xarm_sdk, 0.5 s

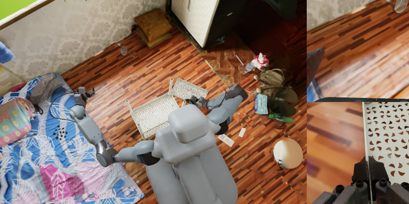R 357 -264 24, 59 51 -63, 65 -76 0, 3. L 661 456 378, 75 -30 -59, -37 -93 -1, 101. Camera -99 204 2017, 27 -10 -96, -39 -92 -2
right.set_servo_cartesian([356.9, -263.9, 23.6, 179.9, -50.9, 40.8])
right.set_gripper_position(25)
left.set_servo_cartesian([661.4, 456.0, 378.3, -179.0, -54.2, -22.8])
left.set_gripper_position(850)

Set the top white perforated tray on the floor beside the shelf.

right.set_servo_cartesian([356.2, -265.1, 22.0, 179.9, -50.9, 40.4])
right.set_gripper_position(355)
